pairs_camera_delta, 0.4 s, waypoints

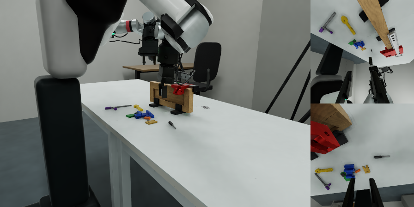R 34 -42 995, 6 94 33, 22 31 -92, 32. L -29 -214 1183, 3 98 -20, 100 -4 0, 40. Camera 328, 0 -97 -25

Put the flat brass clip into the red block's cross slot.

R: position x=-35 y=+67 z=+1 rotation rx=-1.5 ry=-18.6 rz=-12.1 | L: position x=+37 y=-11 z=-64 rotation rx=-9.7 ry=-26.3 rz=-0.4 grip=+1
